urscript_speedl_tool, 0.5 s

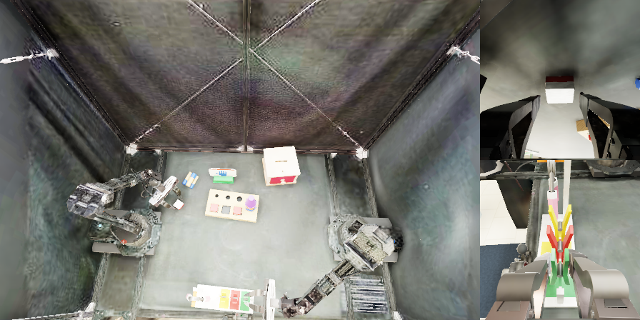R 14 1122 -20, -86 51 9, 10 0 99, 19. L -306 1209 377, 40 87 -27, 58 -1 81, 46. Camera 1239, -1 90 44, 100 1 0

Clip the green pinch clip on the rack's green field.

speedl(in_tool([0.000, 0.001, 0.000, 0.00, 0.00, 0.00]), a=5) # right
rq_move(254) # right
speedl(in_tool([0.011, 0.000, 0.018, 0.03, -0.02, -0.01]), a=5) # left
rq_move(28) # left
